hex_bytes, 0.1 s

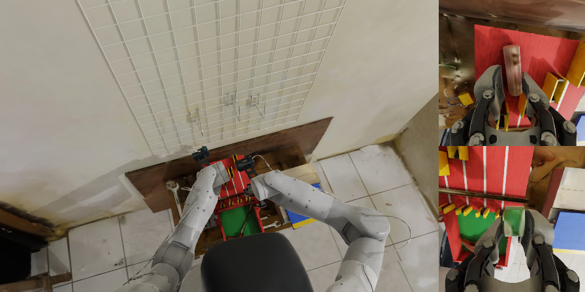R 125 1252 376, -12 96 25, 92 1 38, 24. L -25 1321 463, 1 93 38, 89 -18 42, 24. Camera 1481, -1 91 41, 100 1 0

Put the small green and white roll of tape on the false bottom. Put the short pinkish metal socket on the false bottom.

7C47E67D68117F87E3FEE800800800800800800FFF
